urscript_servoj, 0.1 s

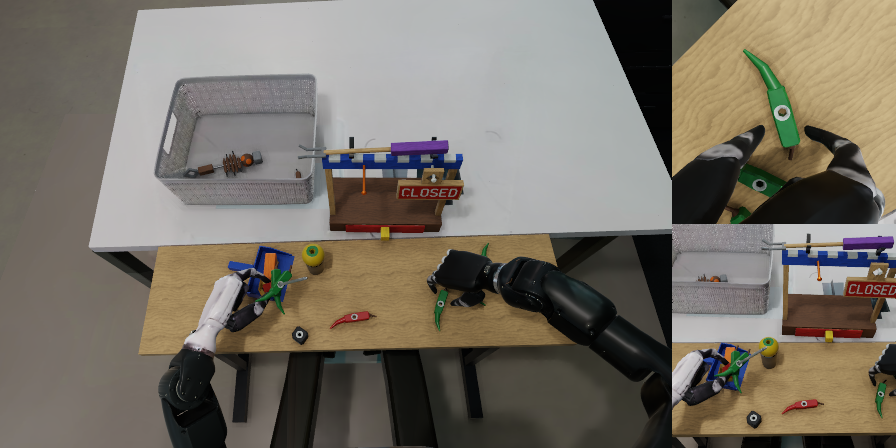R joints -43 -51 56 0 -26 -13 28, 401 -206 8, -14 11 -98, 65 76 -1, 33, tips 2 88 168, 2 139 186, -10 96 122, -27 101 119, -48 106 117. L joints -7 0 16 -24 38 7 -44, 413 134 95, 33 -81 -49, 93 17 33, 15, tips -4 107 163, -3 144 171, 7 109 114, 24 112 115, 42 111 114. Camera 146 -12 862, 45 2 -89, -4 -100 -4
servoj([-0.7556, -0.8951, 0.9774, -0.0075, -0.4605, -0.2202, 0.4941]) # right
rq_move(164) # right
set_thumb([0.002, 0.088, 0.168]) # right
set_index([0.002, 0.139, 0.186]) # right
set_middle([-0.010, 0.096, 0.122]) # right
set_ring([-0.027, 0.101, 0.119]) # right
set_little([-0.048, 0.106, 0.117]) # right
servoj([-0.1222, 0.0048, 0.2784, -0.4218, 0.6598, 0.1308, -0.7706]) # left
rq_move(214) # left
set_thumb([-0.004, 0.107, 0.163]) # left
set_index([-0.003, 0.144, 0.171]) # left
set_middle([0.007, 0.109, 0.114]) # left
set_ring([0.024, 0.112, 0.115]) # left
set_little([0.042, 0.111, 0.114]) # left

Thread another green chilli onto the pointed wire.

servoj([-0.7489, -0.8939, 0.9805, -0.0059, -0.4735, -0.2186, 0.4782]) # right
rq_move(255) # right
set_thumb([0.003, 0.094, 0.165]) # right
set_index([0.002, 0.131, 0.184]) # right
servoj([-0.1264, 0.0068, 0.2758, -0.4191, 0.6554, 0.1273, -0.7733]) # left
rq_move(255) # left
set_thumb([-0.004, 0.106, 0.163]) # left
set_index([-0.003, 0.143, 0.171]) # left
